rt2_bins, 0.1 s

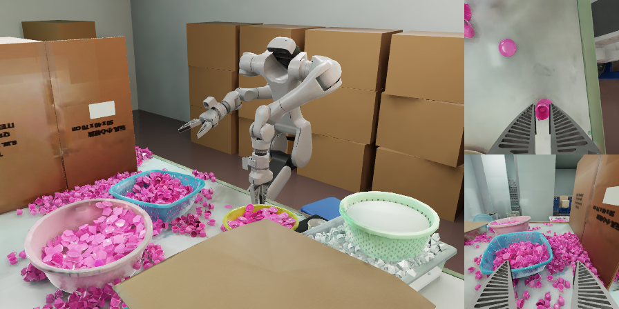R 365 -262 260, 95 -1 -32, -1 -100 -1, 119. L 381 185 33, 0 -1 -100, -99 13 0, 26. Camera 1677 1212 867, -69 -63 -34, -67 74 0

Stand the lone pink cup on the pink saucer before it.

0 128 128 128 128 128 128 2 127 128 126 128 129 128 213
